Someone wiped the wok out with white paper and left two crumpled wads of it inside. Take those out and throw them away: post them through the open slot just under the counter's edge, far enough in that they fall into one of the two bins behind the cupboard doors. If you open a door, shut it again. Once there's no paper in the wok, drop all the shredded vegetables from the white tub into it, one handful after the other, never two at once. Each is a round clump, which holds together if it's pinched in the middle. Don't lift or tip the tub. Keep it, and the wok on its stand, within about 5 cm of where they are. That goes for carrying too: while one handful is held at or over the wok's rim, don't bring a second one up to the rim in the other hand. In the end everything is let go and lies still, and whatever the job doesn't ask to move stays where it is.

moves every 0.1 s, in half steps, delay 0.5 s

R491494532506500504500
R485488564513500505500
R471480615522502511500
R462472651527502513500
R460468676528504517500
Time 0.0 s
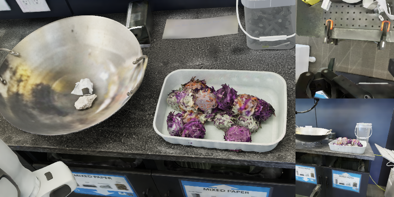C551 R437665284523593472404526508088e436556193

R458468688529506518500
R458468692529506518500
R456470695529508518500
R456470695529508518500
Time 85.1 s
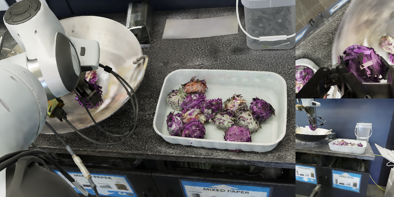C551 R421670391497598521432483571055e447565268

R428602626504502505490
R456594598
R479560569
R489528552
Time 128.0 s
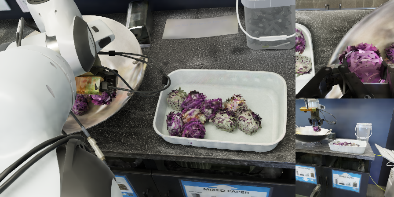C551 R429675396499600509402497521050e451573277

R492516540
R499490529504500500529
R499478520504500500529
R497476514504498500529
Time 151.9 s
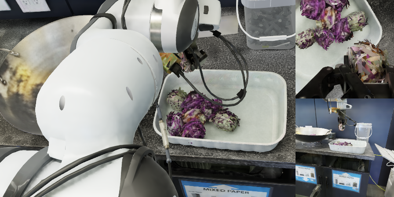C551 R488668409500598521441483579046e463579281

R356496591524494496490
R360526596524496496490
R365548603523496497490
R377580602521498498490
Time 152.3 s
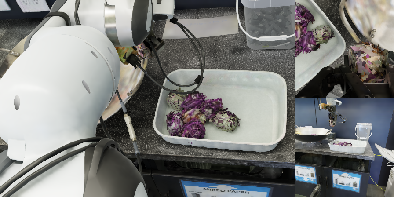C551 R463660418496595531437474573046e455576281

R391600603521498498490
R423618592516500498490
R449628581514502497490
R477604570511504495490
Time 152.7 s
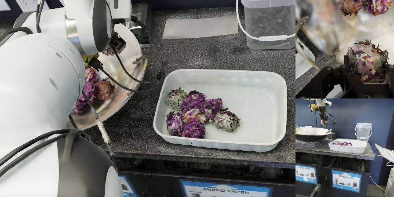C551 R438661426494592540433467566046e448579284

R494578561511506495490
R502534553511506495490
R506502545509506494490
R504484542509504494533
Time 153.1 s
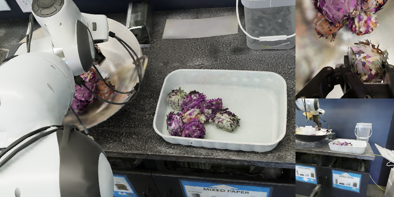C551 R420678434491589544431463562046e442590292

R502478538507504495533
R503482533507504495533
R504488531505504496525
R502490527505504496515
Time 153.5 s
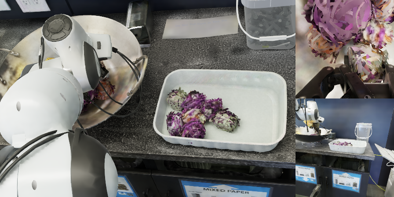C551 R417693437491589545431462561046e441600297

R502488525504504498506
R502482521
R504480516
R504484509
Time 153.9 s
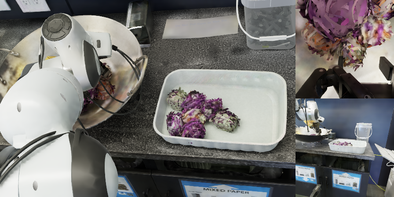C551 R417692438492588547430462561067e440601297

R503490503
hold
R500502496
R500504496
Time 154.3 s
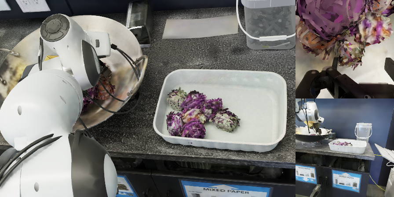C551 R417692441494587548431461561078e439603298

R500504496
R500502496
R500500496
hold
